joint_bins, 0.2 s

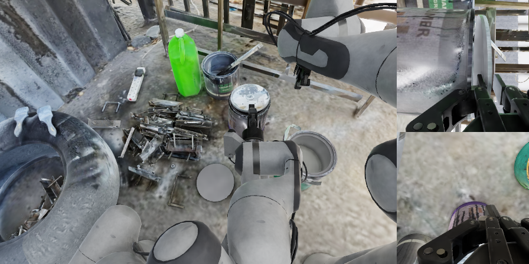R joints 25 7 -19 -111 3 119 -81, 580 -235 273, 0 0 -100, -100 9 0, 0. L joints 68 -49 -114 -126 109 146 -86, 540 -77 195, 100 -1 -9, 9 0 100, 17. Camera 5 -1 935, 50 14 -86, 8 -99 -12

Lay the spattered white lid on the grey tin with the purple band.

130 132 131 131 129 129 134 0 122 131 130 123 125 126 130 67
